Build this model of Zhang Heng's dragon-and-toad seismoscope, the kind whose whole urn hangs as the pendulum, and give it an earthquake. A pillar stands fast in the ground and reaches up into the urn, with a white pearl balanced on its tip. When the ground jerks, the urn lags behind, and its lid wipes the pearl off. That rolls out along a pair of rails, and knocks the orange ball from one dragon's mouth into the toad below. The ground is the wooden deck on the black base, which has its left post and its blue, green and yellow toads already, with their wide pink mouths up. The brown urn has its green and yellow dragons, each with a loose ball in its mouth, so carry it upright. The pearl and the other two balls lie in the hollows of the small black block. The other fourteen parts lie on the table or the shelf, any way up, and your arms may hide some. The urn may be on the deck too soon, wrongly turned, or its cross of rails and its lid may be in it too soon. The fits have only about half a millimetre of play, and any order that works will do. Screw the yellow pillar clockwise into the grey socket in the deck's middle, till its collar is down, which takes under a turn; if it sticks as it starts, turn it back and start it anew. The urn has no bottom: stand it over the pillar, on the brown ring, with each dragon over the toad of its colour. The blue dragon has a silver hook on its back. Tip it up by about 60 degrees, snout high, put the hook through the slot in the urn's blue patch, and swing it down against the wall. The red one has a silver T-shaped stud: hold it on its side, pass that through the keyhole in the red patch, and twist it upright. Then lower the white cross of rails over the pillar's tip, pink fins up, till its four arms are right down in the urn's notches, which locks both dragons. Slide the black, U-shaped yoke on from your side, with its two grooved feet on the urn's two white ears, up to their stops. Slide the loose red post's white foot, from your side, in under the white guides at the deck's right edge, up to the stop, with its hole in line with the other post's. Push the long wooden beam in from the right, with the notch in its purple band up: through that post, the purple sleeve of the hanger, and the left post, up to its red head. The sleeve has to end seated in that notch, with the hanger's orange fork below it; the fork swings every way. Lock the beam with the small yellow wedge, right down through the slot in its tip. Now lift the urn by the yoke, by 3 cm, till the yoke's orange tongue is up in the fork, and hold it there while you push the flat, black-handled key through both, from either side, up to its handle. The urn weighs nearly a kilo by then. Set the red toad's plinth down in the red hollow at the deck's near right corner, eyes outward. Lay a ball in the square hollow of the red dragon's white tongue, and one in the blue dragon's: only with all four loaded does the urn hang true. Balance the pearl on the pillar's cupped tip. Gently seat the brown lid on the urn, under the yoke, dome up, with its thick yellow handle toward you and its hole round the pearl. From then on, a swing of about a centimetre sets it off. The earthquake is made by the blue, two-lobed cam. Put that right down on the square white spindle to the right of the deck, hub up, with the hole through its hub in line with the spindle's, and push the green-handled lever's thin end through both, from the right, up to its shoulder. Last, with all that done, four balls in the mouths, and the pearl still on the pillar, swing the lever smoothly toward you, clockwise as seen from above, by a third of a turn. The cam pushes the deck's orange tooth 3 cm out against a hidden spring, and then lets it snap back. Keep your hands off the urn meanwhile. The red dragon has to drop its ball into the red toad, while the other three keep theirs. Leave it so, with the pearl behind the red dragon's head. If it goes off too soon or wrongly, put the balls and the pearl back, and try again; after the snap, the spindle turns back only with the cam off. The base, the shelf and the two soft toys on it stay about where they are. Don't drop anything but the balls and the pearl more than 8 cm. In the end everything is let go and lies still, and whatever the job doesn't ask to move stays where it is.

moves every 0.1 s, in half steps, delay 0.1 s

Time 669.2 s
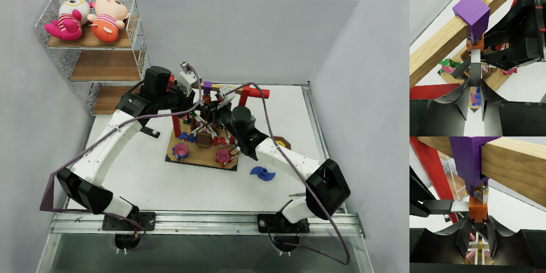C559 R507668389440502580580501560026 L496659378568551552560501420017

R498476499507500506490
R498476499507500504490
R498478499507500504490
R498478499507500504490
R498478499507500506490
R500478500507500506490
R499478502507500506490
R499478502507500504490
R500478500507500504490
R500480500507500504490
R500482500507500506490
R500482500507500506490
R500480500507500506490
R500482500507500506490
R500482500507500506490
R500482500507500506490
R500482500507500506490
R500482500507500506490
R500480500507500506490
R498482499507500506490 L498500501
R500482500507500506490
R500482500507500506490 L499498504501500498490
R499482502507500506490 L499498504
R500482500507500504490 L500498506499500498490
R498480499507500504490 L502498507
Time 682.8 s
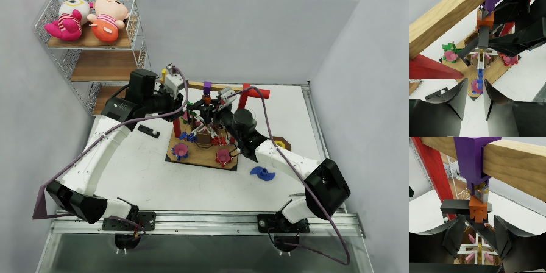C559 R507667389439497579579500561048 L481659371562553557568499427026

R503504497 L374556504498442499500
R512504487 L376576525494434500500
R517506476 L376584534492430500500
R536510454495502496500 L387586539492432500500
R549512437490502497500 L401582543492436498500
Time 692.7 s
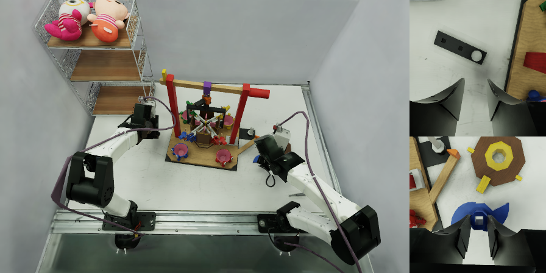C559 R574713353524575562594498466026 L447719386501578563600500498038

R462492597487428509490
R461488622493416510490
R473482634505410512490
R479478640516406511490
R490476632524414509490
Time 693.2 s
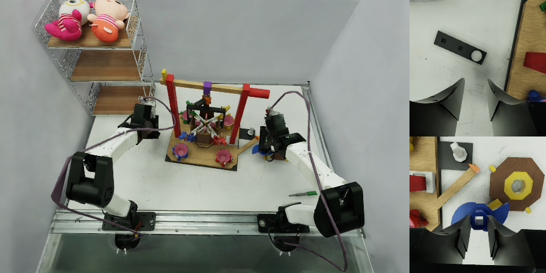C559 R574713373499582557600500502026 L447719386501578563600500498038

R497472628531422507490
R486474610530440504490
R471476596527454506490
R445478576522470504490
R430480563517480505490
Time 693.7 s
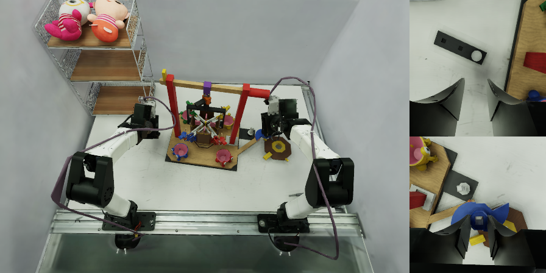C559 R576713391481577561595500530026 L447719386501578563600500498038

R424484547513486506490
R427488538513488506490
R449490527511494505490
R465492521509498505490
R474490520509500505490
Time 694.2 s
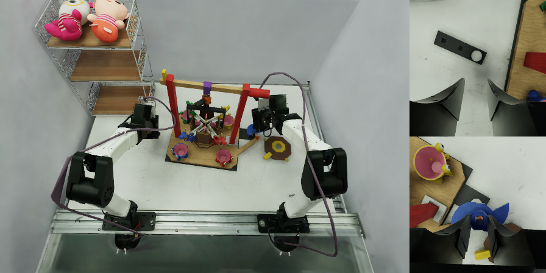C559 R567713395476575561593499537026 L447719386501578563600500498038

R478488519509500507490
R479486517509500507490
R481486515509500507490
R481486515509500507490
R481486515509498505490
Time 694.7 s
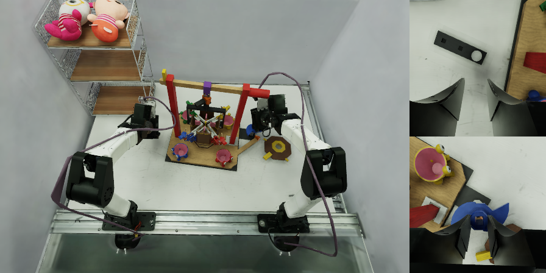C559 R566713396476575562593499537026 L447719386501578563600500498038

R482488514507498504490
R485490510505498504490
R492494506
hold
hold
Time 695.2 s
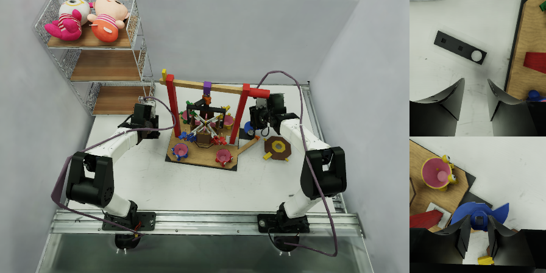C559 R564711398475572565593500537026 L447719386501578563600500498038

R499502498
R499502496
R499504496
R501502496
R499502496
R501502496
R501502498
R501504498
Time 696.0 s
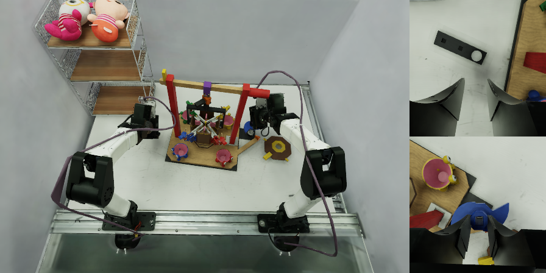C559 R564711398474572564593500537026 L447719386501578563600500498038

R501504498
hold
R501506498500498500490
R500508500
R501512498
R502516499
R502516499
R503516497
R503516497
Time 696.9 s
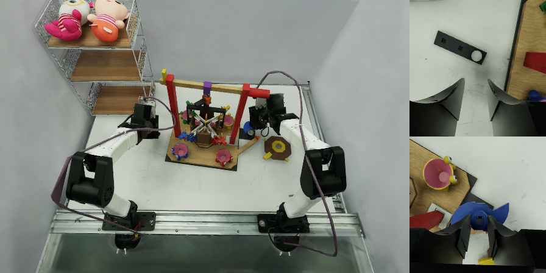C559 R563712398473572564593501538026 L447719386501578563600500498038

R503512497
R503512497
R503512497
R504512495
R504510495
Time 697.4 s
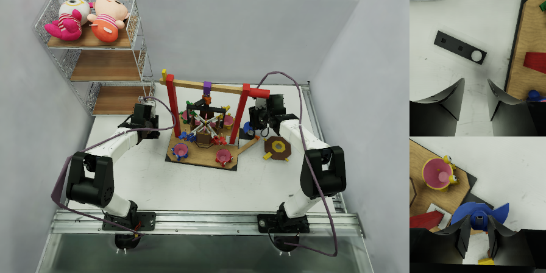C559 R563713398473572564593501538026 L447719386501578563600500498038

R502504499
hold
hold
hold
hold
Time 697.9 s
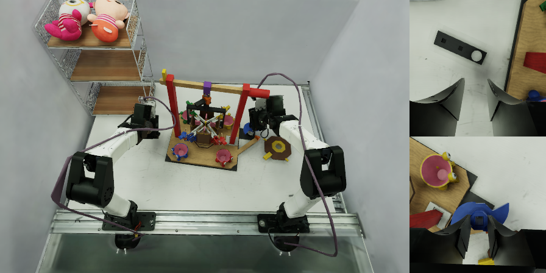C559 R564713398473572564592500538026 L447719386501578563600500498038

hold
R500498500
R500500500
hold
R502502501
R502504501
R500506500
R500508500
R500512500
R501514498
R501514496
R501514496
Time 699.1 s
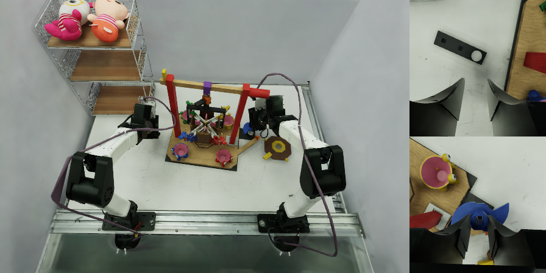C559 R563714398473572564592500538026 L447719386501578563600500498038

R501512496
R501512496
R501512496
R501510498
R499508498
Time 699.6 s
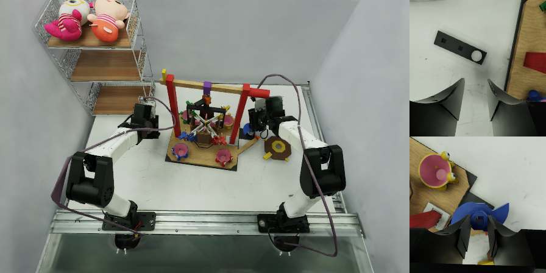C559 R564715398473572564592500539026 L447719386501578563600500498038

R499508498
R501508498
R501508498
R501508498
R499506498
R501504498
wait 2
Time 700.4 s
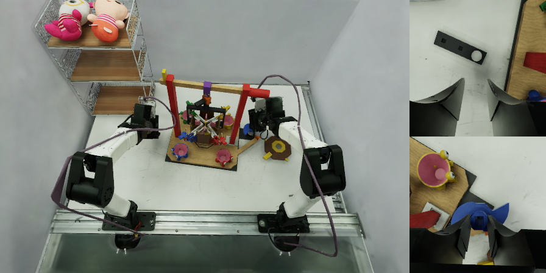C559 R564716398473572565592500538026 L447719386501578563600500498038

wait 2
R500504500
R500506500500498500490
R500508500
R500514500
R498510499
R498506499
R498508499
R498508499
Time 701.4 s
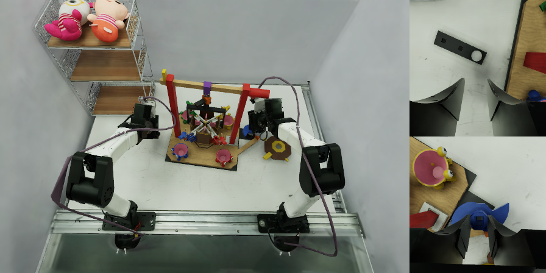C559 R564718398473572564592500539026 L447719386501578563600500498038

R498506499
R498504499
hold
hold
hold
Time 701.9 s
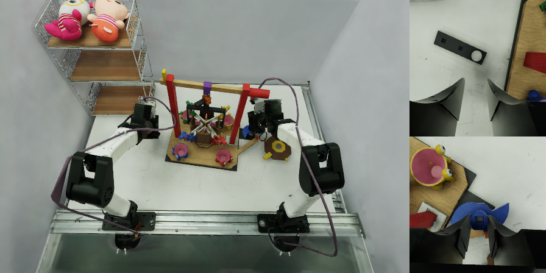C559 R564720398473572564592500539026 L447719386501578563600500498038

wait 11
R499502502
R499506502
R499512502
R499518502
R499524502
R499530502
R499532502
R502536501
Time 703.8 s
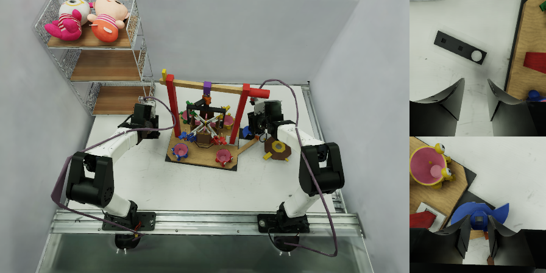C559 R564721398472571565592500539026 L447719386501578563600500498038

R502530501
R502530501
R502524501
R502520501
R502518501
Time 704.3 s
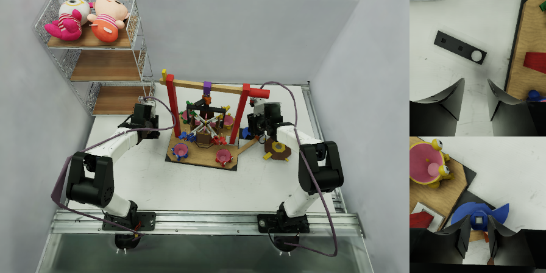C559 R564723398472571565592500540026 L447719386501578563600500498038

R502516501
R502516501
R504514501
R502512501
R502510501
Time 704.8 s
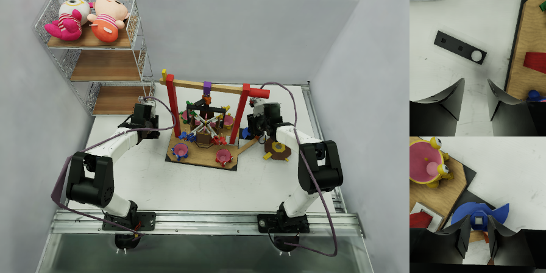C559 R564725398472571564592500540026 L447719386501578563600500498038

R502504501
R504502501
R504504499
R504502501
R502502501
R502502501
hold
R504502501
R504502501
R504502501
R502502501
R500500500500500500490
R500500500500500500514
R500500500500500500514
R500500500500500500514
R502496499
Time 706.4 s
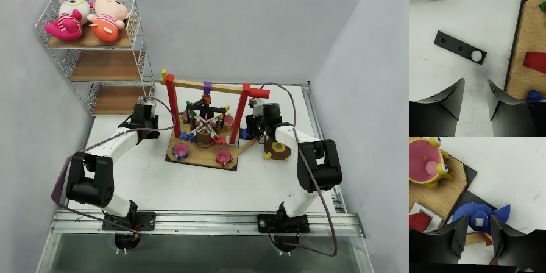C559 R563726398471572564591501540039 L447719386501578563600500498038

R504492501
R504490501
R504490501
R504492501
R504492501
R504492501
R504492499
R506488493
R508484488499500498500
R514474471
R520470458495498495500
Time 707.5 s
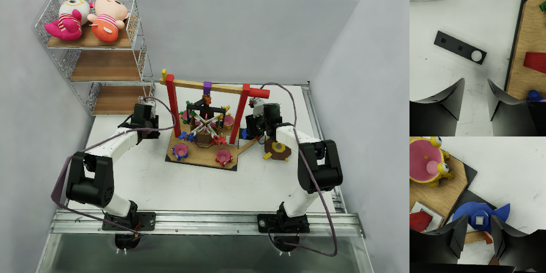C559 R564724397471571564591500540039 L447719386501578563600500498038

R545466442492494483500
R571468433492492471500
R605478424484486454500
R628488415478480440500
R632512402465472434500
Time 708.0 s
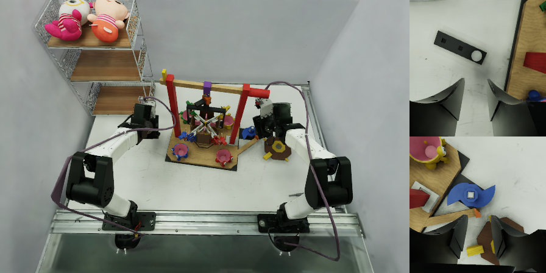C559 R576714387481575563589486544039 L447719386501578563600500498038

R629522397456464429500
R613534386442454432489
R603542379433446435489
R593542368423438441491
R590542359413434446500
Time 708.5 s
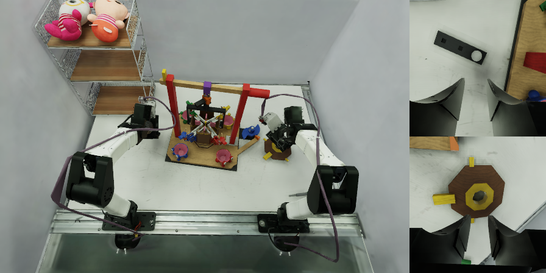C559 R596719369502593537566471569029 L447719386501578563600500498038

R585534354402428456500
R580524348396424462500
R572506348391418473500
R567490351388416483500
R557488364394422493500
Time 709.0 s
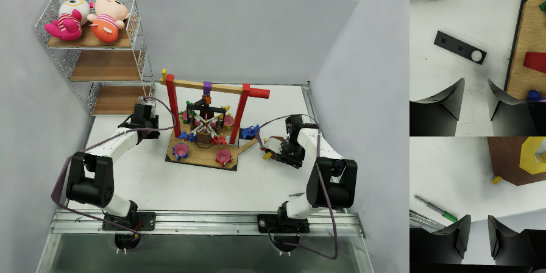C559 R610723347519598491526504597029 L447719386501578563600500498038

R551490377400428501500
R541504397420446504500
R533518405436462505500
R521524419451478505500
R513522431462486504500
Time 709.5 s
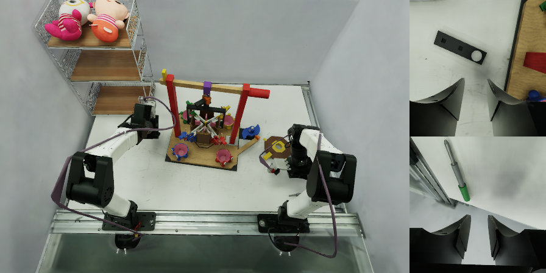C559 R617725333527589463498539592029 L447719386501578563600500498038

R507512452472492504500
R504508464477496502500
R502502469481498503500
R502502471481498503500
R502502469481498503500
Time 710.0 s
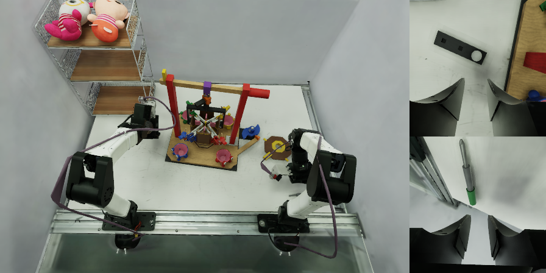C559 R618726331528588461495542591029 L447719386501578563600500498038

R500502469481498503500
R500500471481498501500
R499498475483498501500
R499496483489500501500
R499496489
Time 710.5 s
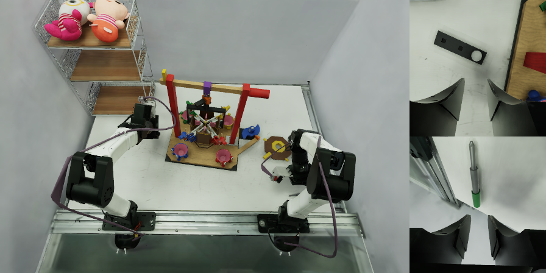C559 R618726328528585455494549587029 L447719386501578563600500498038

R499498496
hold
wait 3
R501504502
R503508503
R509518498504500501500
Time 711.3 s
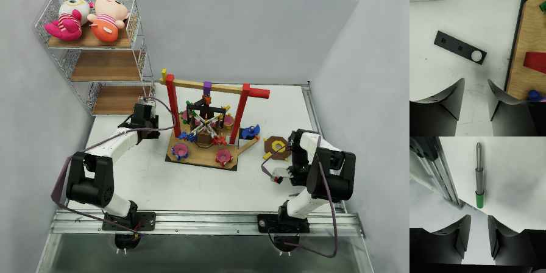C559 R618726327527584453494550586029 L447719386501578563600500498038

R514528496
R519536493
R520540495508498502500
R519540499508498500500
R516538500506498500500
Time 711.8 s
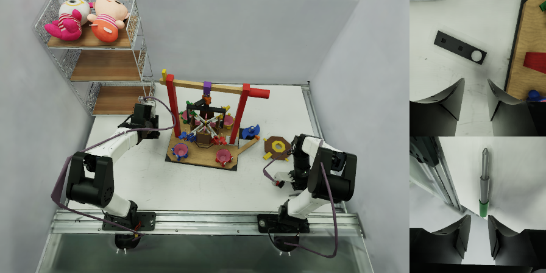C559 R620731322524584451495551586029 L447719386501578563600500498038

R513532506506496500500
R511526505506498500500
R509520507507498498500
R508514508505498497500
R505510512505498497500
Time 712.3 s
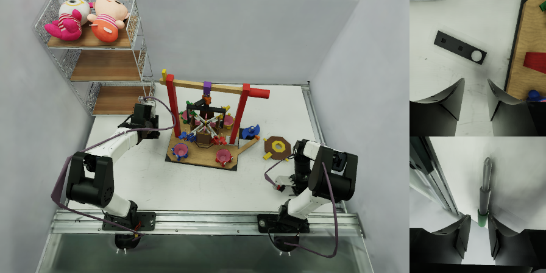C559 R622735320524584451494551586029 L447719386501578563600500498038

R505508512
R505506512
R505504512
R504504509
R504504509
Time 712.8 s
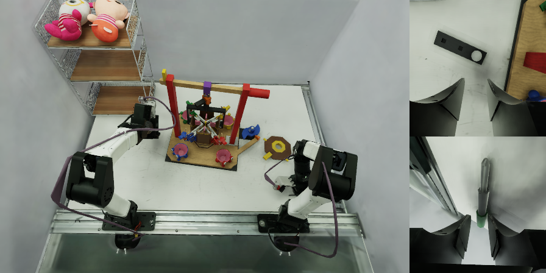C559 R622736320525584452494551586029 L447719386501578563600500498038

R502504509
R502504507
R500504506
R500504506
R498504506
R499504504
R499504504
R499504504
R499504504
R499504504
hold
R499502502502500501472
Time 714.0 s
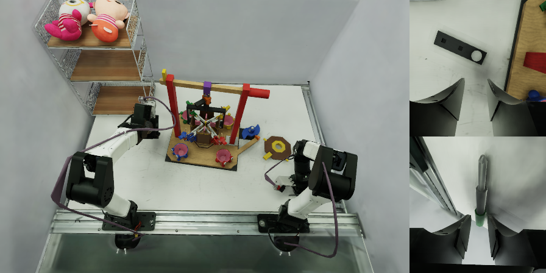C559 R622736321526584452494550586028 L447719386501578563600500498038

R499502502502500501472
R499500498499500502482
R497498495499500502484
R497498495499500502484
R497498495499500502484
R497498497
R497498495
R497496495
R496492493498500501490
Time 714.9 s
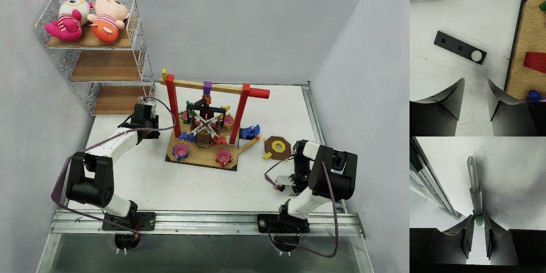C559 R623736322527585454494549587017 L447719386501578563600500498038

R494482492495502503490
R492472492493502502490
R488452499493502502490
R485434508492502500490
R485418525
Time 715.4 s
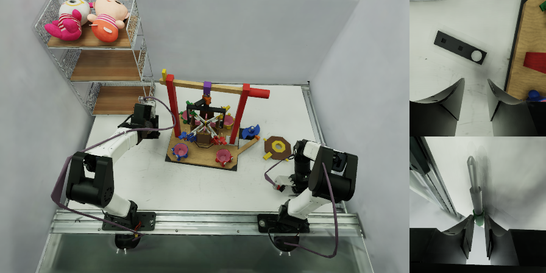C559 R621734322523585453493550587017 L447719386501578563600500498038

R483412531495500495490
R485424525495500495490
R488438513497502495490
R493456502495502495490
R497466497495502495490
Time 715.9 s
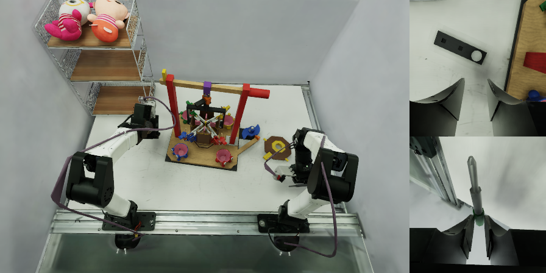C559 R619724328523586454492548587017 L447719386501578563600500498038

R499472498495502495490
R501474498498502493490
R500476500498500493490
R502476501498500493490
R502480501498500493490
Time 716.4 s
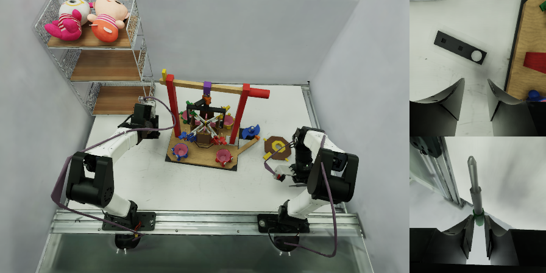C559 R618723328523585453493550587017 L447719386501578563600500498038

R502484501
R502492499
R502496499
R504498499
R504500501
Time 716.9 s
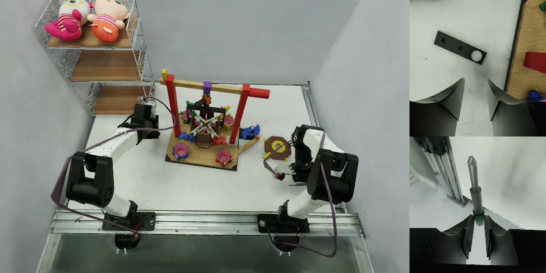C559 R618721327524584452495550586017 L447719386501578563600500498038

hold
hold
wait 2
R500508515510500501490
R498514529518502503490
R497522568541504503490
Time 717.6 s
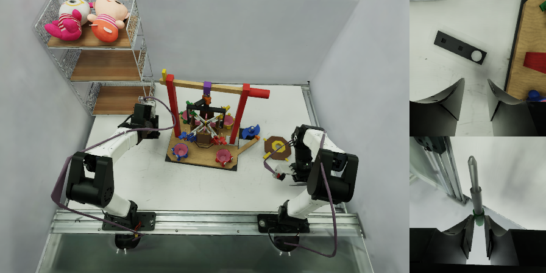C559 R619721328526585454495549587017 L447719386501578563600500498038

R496530603559504504490
R495524644579504508490
R494514675593502510490
R493492693601500512490
R492472704605496511490
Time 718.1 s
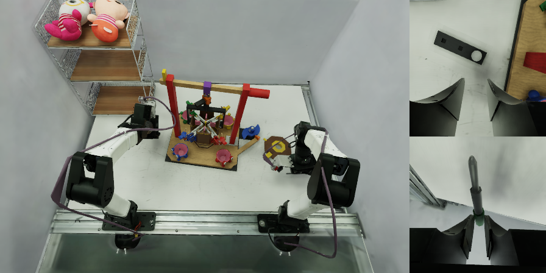C559 R619724347524596488497514599017 L447719386501578563600500498038

R490444705605494511490
R488424704606490509490
R484406705607486511490
R480394704609482512490
R470408703608476516490
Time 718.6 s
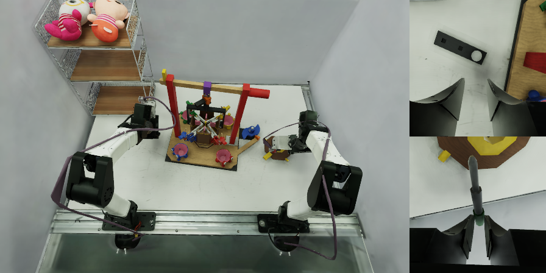C559 R618715375520590538493463593017 L447719386501578563600500498038

R460424703607470518490
R442464683600462520490
R429502663592456522490
R424522628578458520490
R425516604570462518490
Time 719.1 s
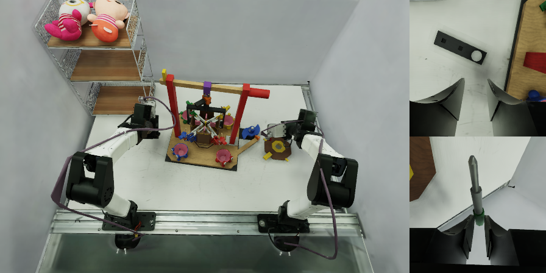C559 R610719399502568574487427567016 L447719386501578563600500498038

R431498582559472512490
R437492568550480508490
R444488553540486507490
R448492537531490507490
R456486525526494505490
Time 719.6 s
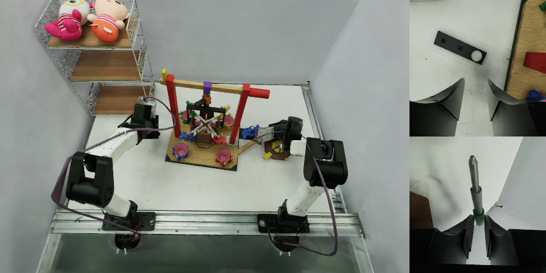C559 R600727407490556582484417554016 L447719386501578563600500498038

R460482516522496504490
R471478513520498504490
R480478511518498503490
R490478512518500503490
R494478513518500503490
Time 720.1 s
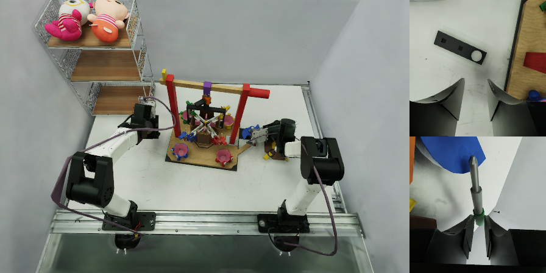C559 R594728407489554583483416552016 L447719386501578563600500498038

R494476513517500505490
R496476513517498505490
R496476515517498505490
R494476515516498502490
R496478515516498502490
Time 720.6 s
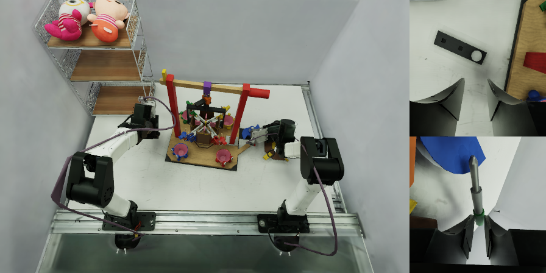C559 R594727407489553584484416551016 L447719386501578563600500498038

R496480513514498502490
R495484511512498503490
R495486509508498502490
R496488507506498502490
R496492505
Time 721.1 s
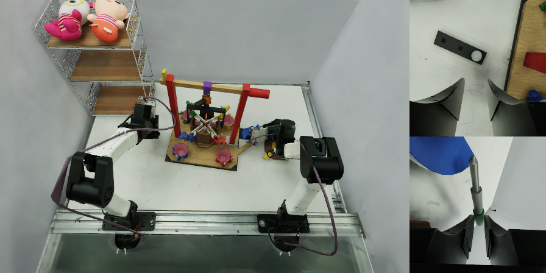C559 R594725408489548587485413546016 L447719386501578563600500498038

R497496503
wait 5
R498500499
R496500499
R493500496501500498490
R491500495
